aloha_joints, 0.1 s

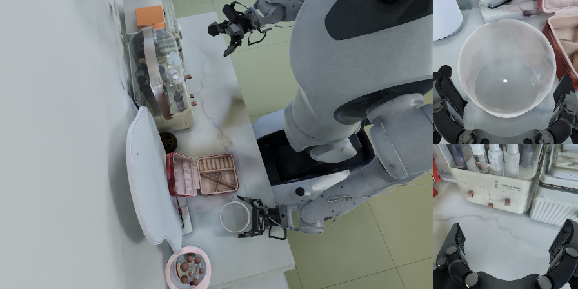R joints -144 -85 127 -130 -65 -37 -1, 248 -345 188, 93 24 -28, 25 -97 -2, 121. L joints 118 -92 -105 -100 94 -29 12, 320 275 42, 92 -24 -31, -24 -97 2, 120. Camera 401 309 961, -8 -32 -94, -97 24 0
[2.064, -1.599, -1.838, -1.742, 1.645, -0.513, 0.208, 1.00, -2.517, -1.477, 2.210, -2.269, -1.127, -0.645, -0.014, 1.00]

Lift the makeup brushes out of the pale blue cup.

[2.153, -1.598, -1.863, -1.802, 1.629, -0.532, 0.240, 1.00, -2.517, -1.477, 2.210, -2.269, -1.127, -0.645, -0.014, 1.00]
